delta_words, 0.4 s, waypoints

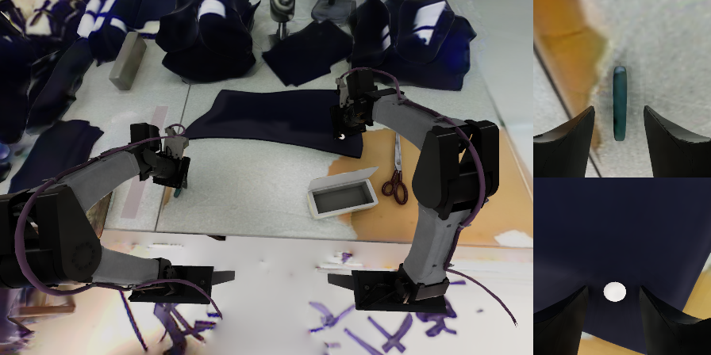R 225 665 435, -8 90 42, 98 1 18, 48. L -332 669 264, 6 96 28, 97 1 -25, 47. Camera 695, -5 92 38, 100 6 0

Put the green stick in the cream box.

R right 1 down 3 tipnear 1 close 1 L right 2 down 9 near 2 tipnear 1 cw 1 close 1
